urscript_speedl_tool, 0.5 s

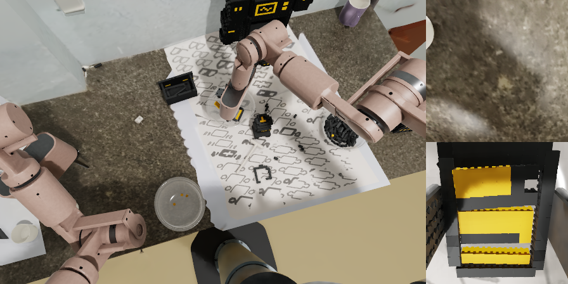R 62 813 363, -4 100 2, 44 0 90, 53. L -385 711 118, 2 100 0, 56 -1 83, 82. Camera 833, 0 96 30, 100 0 0

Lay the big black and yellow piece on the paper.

speedl(in_tool([0.002, -0.002, -0.023, 0.00, 0.00, 0.00]), a=5) # right
rq_move(219) # right
speedl(in_tool([0.000, 0.000, 0.000, 0.00, 0.00, 0.00]), a=5) # left
rq_move(1) # left
